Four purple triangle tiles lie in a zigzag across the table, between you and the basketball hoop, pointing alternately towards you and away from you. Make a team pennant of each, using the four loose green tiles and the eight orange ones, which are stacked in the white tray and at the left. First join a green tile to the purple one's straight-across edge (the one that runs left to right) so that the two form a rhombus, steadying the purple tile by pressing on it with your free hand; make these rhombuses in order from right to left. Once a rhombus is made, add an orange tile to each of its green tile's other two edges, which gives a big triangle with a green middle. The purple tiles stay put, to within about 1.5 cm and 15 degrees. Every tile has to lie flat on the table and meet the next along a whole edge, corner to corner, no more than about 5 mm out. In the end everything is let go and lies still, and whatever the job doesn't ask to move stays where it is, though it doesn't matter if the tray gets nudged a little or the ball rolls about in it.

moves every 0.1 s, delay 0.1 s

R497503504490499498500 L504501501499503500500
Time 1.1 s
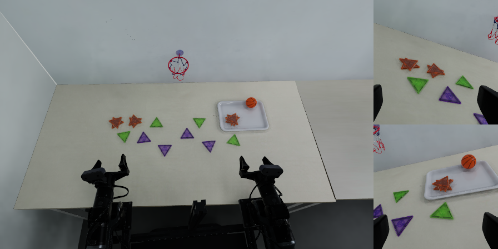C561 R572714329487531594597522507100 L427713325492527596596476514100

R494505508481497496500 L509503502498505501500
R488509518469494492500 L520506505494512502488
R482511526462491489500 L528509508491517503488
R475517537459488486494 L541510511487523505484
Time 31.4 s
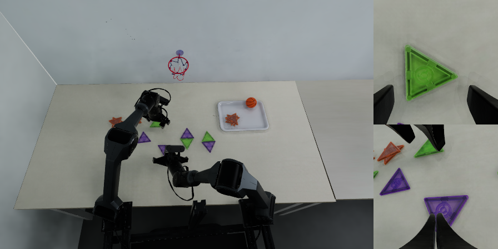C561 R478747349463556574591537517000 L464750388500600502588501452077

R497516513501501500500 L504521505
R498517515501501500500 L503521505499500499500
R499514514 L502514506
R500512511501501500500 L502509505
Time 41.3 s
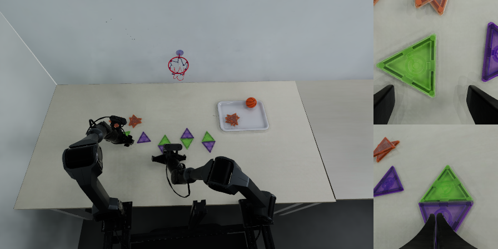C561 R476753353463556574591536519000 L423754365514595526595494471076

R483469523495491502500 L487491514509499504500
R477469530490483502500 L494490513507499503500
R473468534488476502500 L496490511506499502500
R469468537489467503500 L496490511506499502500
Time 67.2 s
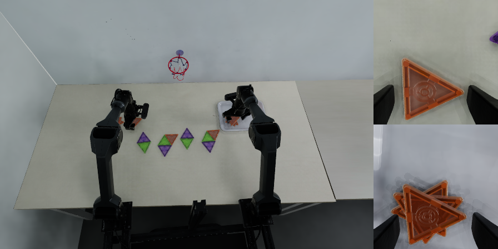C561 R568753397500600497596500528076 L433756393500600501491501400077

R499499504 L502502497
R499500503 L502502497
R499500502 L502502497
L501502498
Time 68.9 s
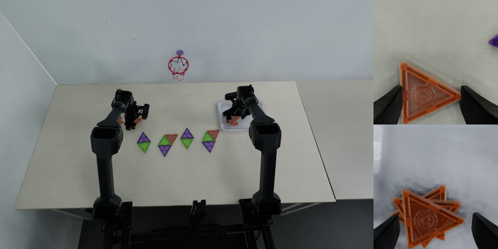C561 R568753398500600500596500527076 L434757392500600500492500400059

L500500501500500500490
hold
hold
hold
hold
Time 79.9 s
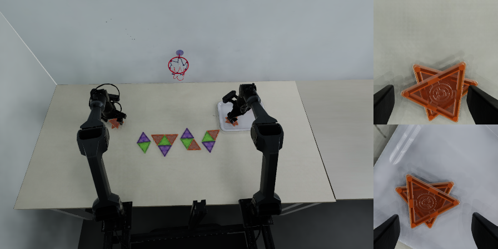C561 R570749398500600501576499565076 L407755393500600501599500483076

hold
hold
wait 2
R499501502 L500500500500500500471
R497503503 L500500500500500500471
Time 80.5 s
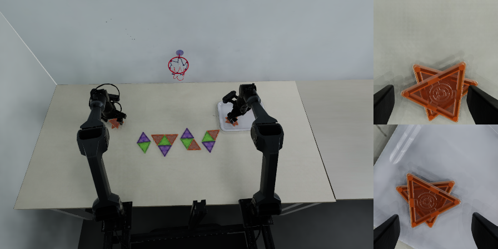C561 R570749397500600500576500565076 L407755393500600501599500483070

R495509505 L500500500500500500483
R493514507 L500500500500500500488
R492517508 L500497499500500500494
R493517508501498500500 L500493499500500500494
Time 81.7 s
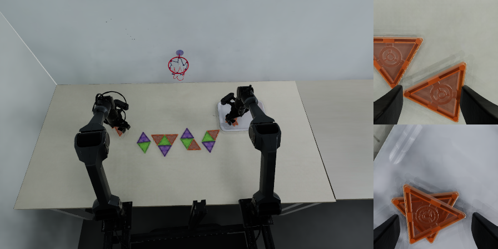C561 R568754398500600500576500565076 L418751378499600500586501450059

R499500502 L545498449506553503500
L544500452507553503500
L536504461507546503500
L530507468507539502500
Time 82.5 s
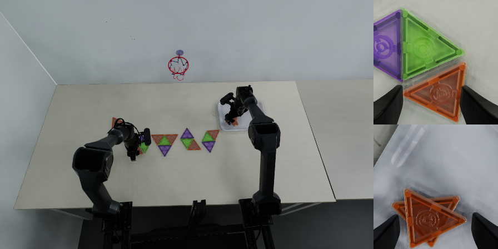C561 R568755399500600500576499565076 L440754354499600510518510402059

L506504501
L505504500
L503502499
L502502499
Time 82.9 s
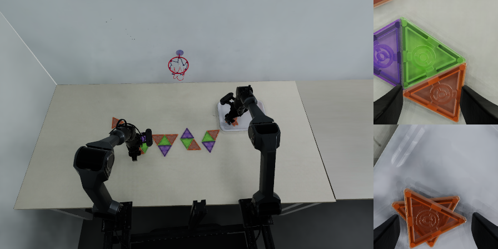C561 R568755399500600500575499566076 L442755355499599511516511402059

hold
hold
R500500500500500500472 L501501500500500500514
R500500500500500500472 L500501500500500500507
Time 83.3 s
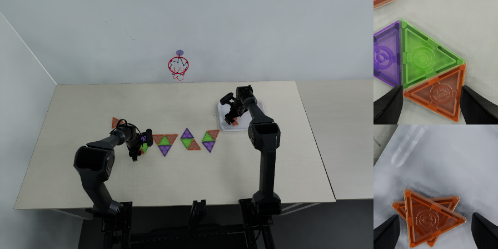C561 R568755399500600500575499566070 L442756355499599511516511402061

R500500500500500500483
R500500500500500500490
R500500500500500500490
R500500500500500500490
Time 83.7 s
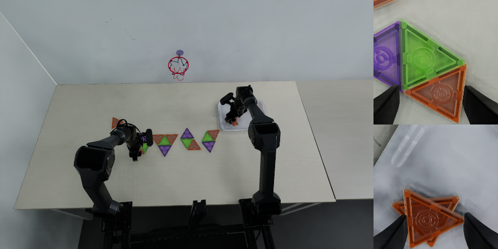C561 R568755399500600500575499566059 L442756355499599511516511402066

hold
L500498499500500500510
L500495499500500500510
R500496500500500500505 L500489498499500500506
R500492500 L500483497
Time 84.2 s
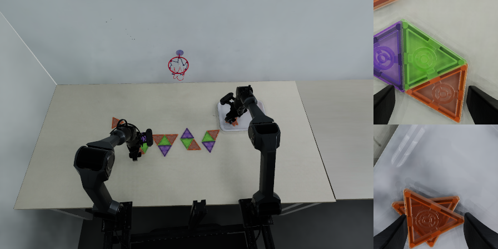C561 R568755399500600500575499566059 L442755355499599512516512402076

R498486498 L499480500
R496480496501499500500 L498480503500499500500
R486480490500496500500 L489485514498494499500
R476482486499493499500 L480490524497490499500
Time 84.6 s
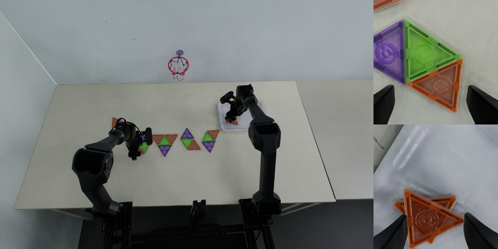C561 R567751400500600502575498566059 L442752355498599510516511402076

R462490478497488498500 L468493537496484499500
R453496472496484498500 L461497543494482498500
R444499467496480497500 L455497550494480497500
R439499466498478497500 L452497553495480496500
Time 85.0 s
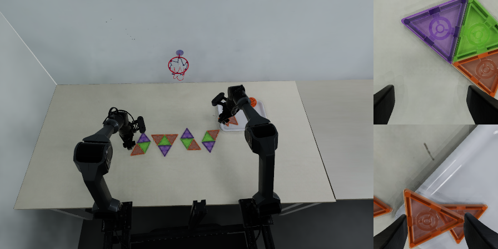C561 R554748393500600501566499575059 L431750367497600507532507406076

R434498465500476497500 L452497552496482496500
R431498466501475497500 L454497550498484496500
R430498466503474497500 L461497542499487496500
R430498466504473498500 L467496536500489496500
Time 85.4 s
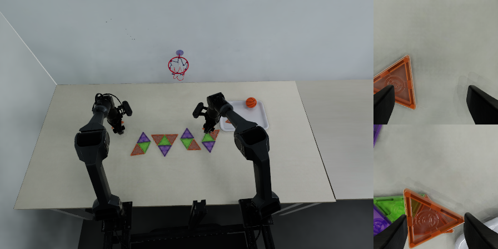C561 R532748381503600500543499590059 L414751385499600504550504414076

R433498467504474499500 L479496523500493497500
R436498469505476499500 L489496513500496497500
R443501472505479500500 L496496504499498498500
R448503476506481500500 L500495501
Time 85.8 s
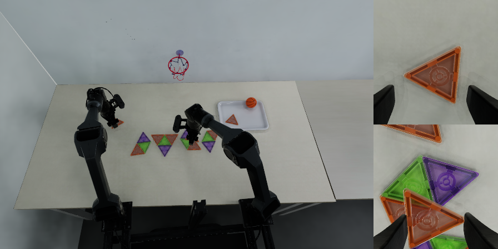C561 R510748369502600504515495599059 L406752393501600504557503418076

R459508482505485501500 L501495500
R468513487504488500500 L501494500
R481516494503492500500 L501495500
R491517498502496500500 L501495500
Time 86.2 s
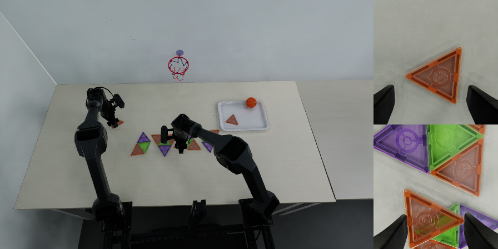C561 R496751361500600509498491600059 L406752393501600504557502418076

R499514502 L501496500
R505512502 L500497500
R508509501 L499498500
R510507501
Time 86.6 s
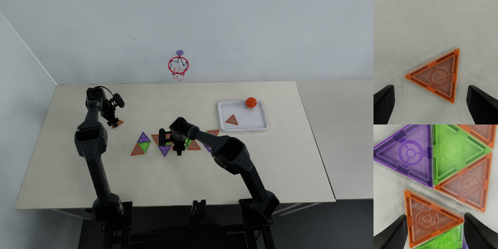C561 R494755361498599510496490599059 L406751393502600503557502418076

R509505502
R508503502
R506502503
R506502502
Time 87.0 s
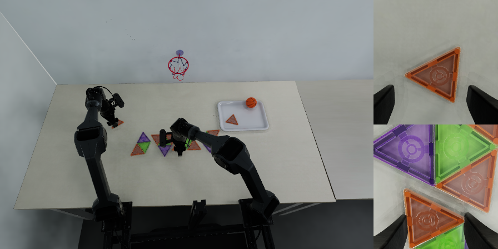C561 R495756361498599510496490599059 L406751393502600503557502418076

R506501502
R506501502
R505501502
R504501501
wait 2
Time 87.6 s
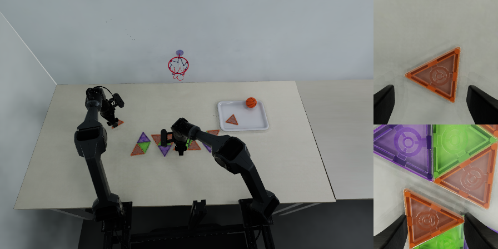C561 R496756362499599510496490599059 L406751393502600503557502418076

hold
hold
R499499500500500500514 L502501501
R499499500500500500508 L503503502
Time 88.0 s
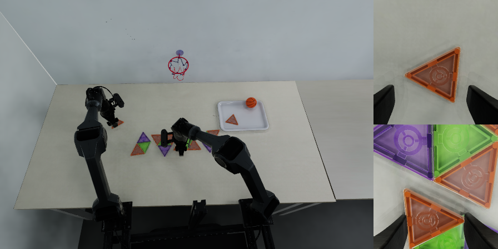C561 R496756362499599510496490599061 L406751393502600503557502418076

R499497500500500500514 L505508504
R500494500500500500509 L506513505
R500487500500500500506 L506517506499499499500
R500480500 L507519506
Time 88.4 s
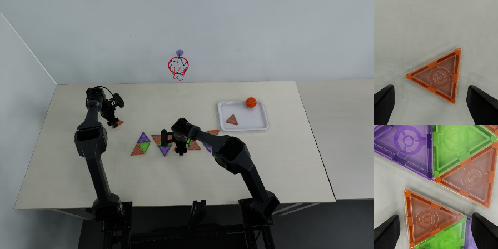C561 R496756362499599510496490599076 L406752393502600503558501418076

R501477500 L506514505
R503476500500501500500 L505510503
R512483504499506500500 L503506503
R521490508498511500500 L503505503
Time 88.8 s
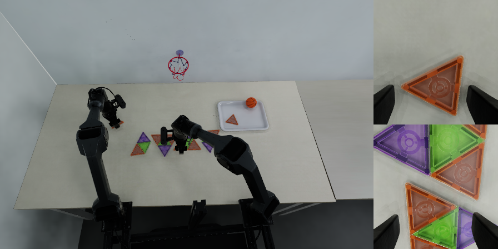C561 R496750362499599511496489599077 L407755393503600501558499419076

R535495514497519501500 L502505503
R545498516497525502500 L503505503
R556500519496531503500 L502505502
R561501521497535504500 L502503501
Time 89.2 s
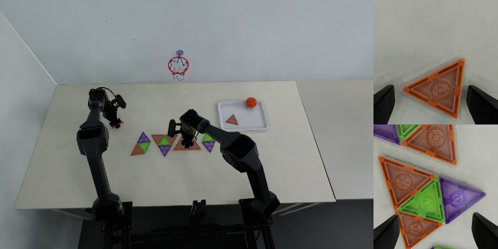C561 R508748368501600510515490598077 L408756394503600502558500419076

R565500526499538506496
R567500528500540507500
R568500529501541508500
R568499529502542508500
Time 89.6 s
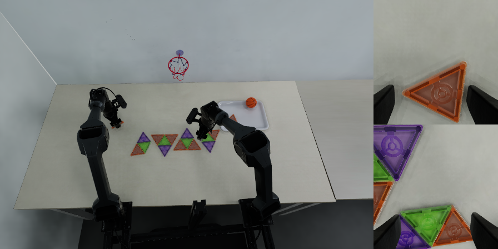C561 R530748377500600509553493584074 L408756395503600503558500419076

R564500527502540508500
R561500526503538508500
R553501523503533507495
R547504521504530507495
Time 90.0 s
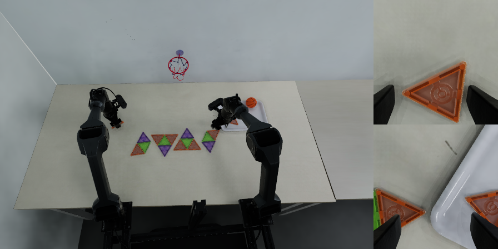C561 R552748387498599512584495553072 L408756394503600502558500419076

R535506517503523506500
R526508515503518505500
R512507510501510503500
R503506506501506502500
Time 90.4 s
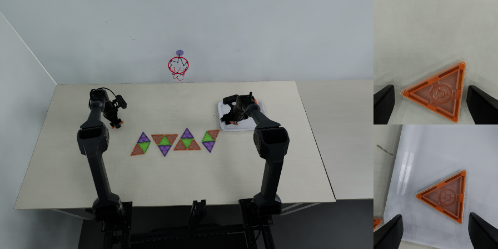C561 R564749392497599516595498531069 L408757394503600502558500419076

R498504504500503502500
R497503503
R497503502
R498502503
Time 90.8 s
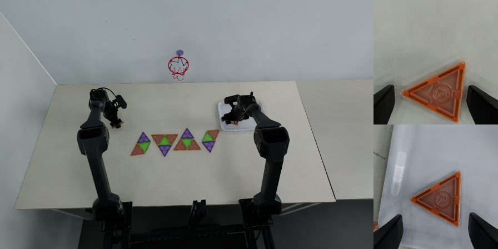C561 R565750393496599516596499529069 L408757394503600502558500419076

R498502503
R498502503
R498501501
hold
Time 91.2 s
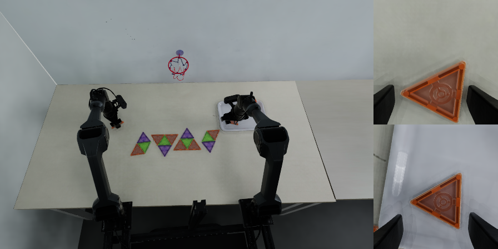C561 R564750394496599516596499529069 L408757394503600502558500419076

hold
hold
hold
hold
R500503502 L500500500500500500471
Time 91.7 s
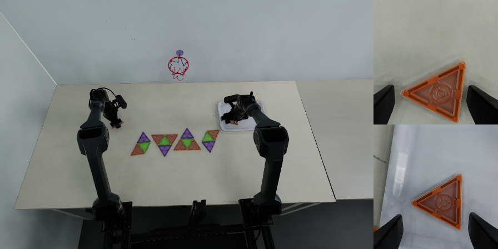C561 R564750394495599517596500528069 L408757394503600502558500419076

R499505504 L499500500500500500471
R498509506 L500500500500500500483
R497513508 L500500500500500500488
R497513508 L499496500500500500494
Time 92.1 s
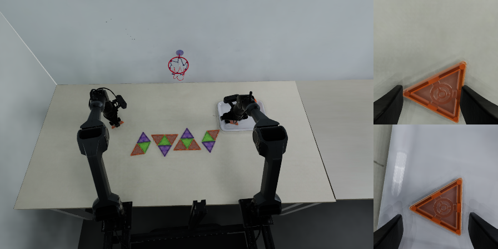C561 R564752395495599516596500528069 L408757394503600502558500419059

R496513508 L500491500501500500494
R496508507 L502484497502501501494
R496503505 L505477496503501501504
R497501503 L516478488502503501500
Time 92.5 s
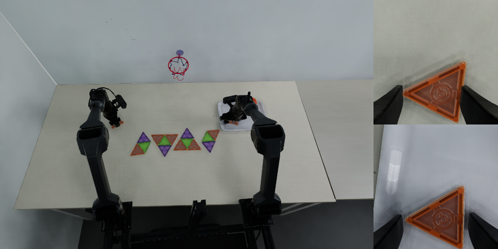C561 R564756397495599515596500527069 L408755394503600503558501418059

R497501502 L525483481501504501500
R497502502 L538491471500507502500
R497501502 L547496466500509502500
R498501501 L554498461501511503500
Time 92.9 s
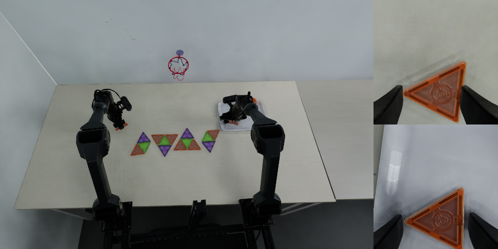C561 R564756397495599516596500527069 L418750386503600502554500416059

R498501500 L558498458502513503500
R498501500 L559497457504515503500
R498501500 L559497457505517502500
R499501499 L555499460506517501500
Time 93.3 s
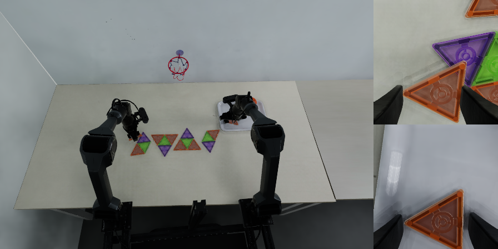C561 R564756398495599516596500527069 L439750372501600502540502408059

R499501499 L552501464507517500500
R498501499 L542505471507515500500
L535508477506513500500
L521510488505508500500
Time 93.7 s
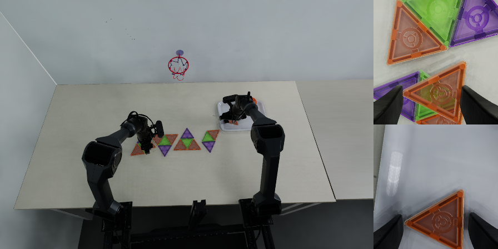C561 R564756398495598517596500527069 L457751359502600507522507403059

L510511495504505500500
R500501498 L501509501503502500500
R500501498 L496508502
R500501498 L495506502
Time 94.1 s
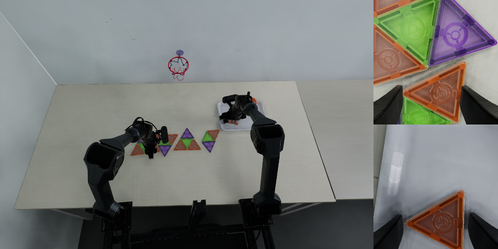C561 R563756398495598517596500527069 L461754357503599511518510402059

R501501499 L494505501
R501501499 L494503501
R500501499 L495503502
L496502502
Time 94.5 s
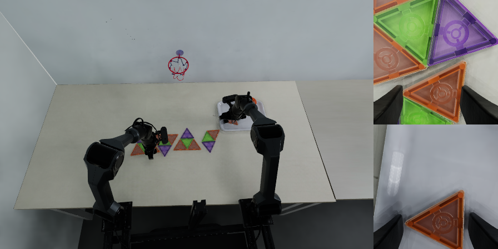C561 R563756398495598517596500527069 L460755357503599511518510402059

L497502502
L497502502
L497502502
L497502502
L498501501
hold
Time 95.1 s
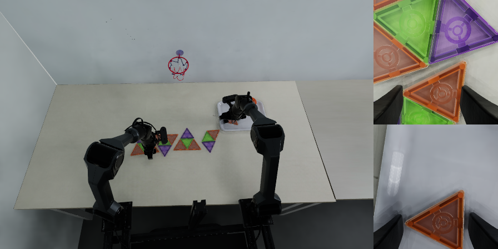C561 R563756398495598517596500527069 L460756357503599511517510402059

hold
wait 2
R500501499500500500479 L500500500500500500514
R501501499500500500479 L500500500500500500507
R501500500501500500489
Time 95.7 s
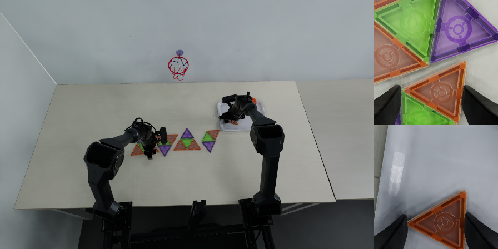C561 R563756398495598517596500527059 L459756357503599511517511402066

R502499500501500500490
R502500500500500499490
R502500500500500499490
hold
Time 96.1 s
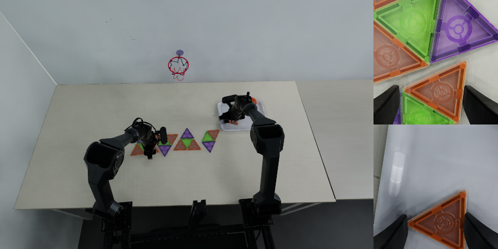C561 R563756398495598517596500527059 L459756357503599511517511402066

L500498500500500500511
L500495500500500500511
R501495500500500500505 L500489499499500500506
R501491499 L500483499
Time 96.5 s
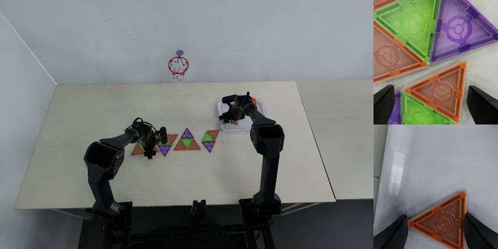C561 R563756398495598517596500527059 L459756357503599511517511402076

R501483499 L498479499500498500500
R501476499 L496479499500497500500
R500473499 L482481497499485498500
R498471502502498500500 L469482495499474496500
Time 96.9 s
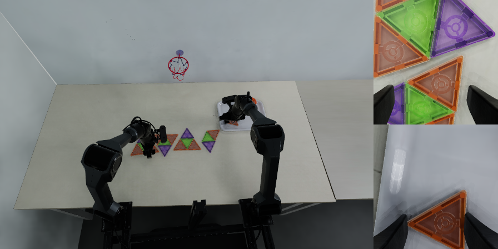C561 R563755396496599514596500527059 L458751357502599511518510402077

R487475500501488500500 L451480492498458494500
R476480496500479499500 L441480487498448492500
R459484487498463500500 L436480484498441490500
R445486480497453500500 L435479484500438490500
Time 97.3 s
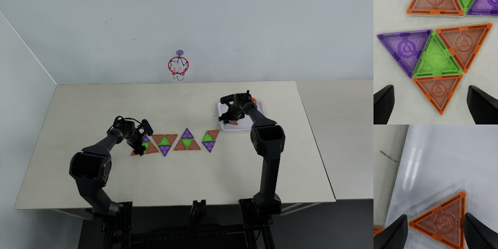C561 R560751393495599511592500540059 L442745355503599513559509419077

R435487474497444502500 L444481486500444490500
R430488470496439504500 L452483488501451491500
R431491469497438505500 L470489491501467493500
R433494470498439507500 L485493493500480495500
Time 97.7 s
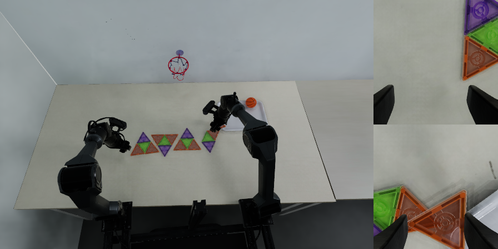C561 R540751383490599499553506585059 L422740351502599517594503467077

R443499477499448507500 L497496495499491497500
R452504482500456507500 L501497496499496498500
R469507490500472506500 L503497496500497498500
R482507497501484505500 L503497497
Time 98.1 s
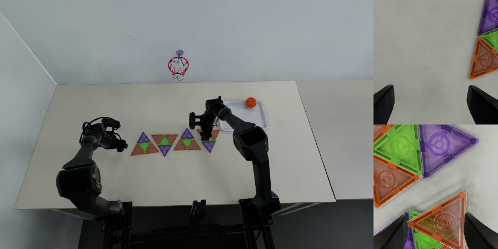C561 R523753373487598489499511599059 L419739350503599517597501477077

R493504503502493503500 L503497497
R498502506502497503500 L503497497
R500502505502499502500 L502498497
R501502505 L501499498
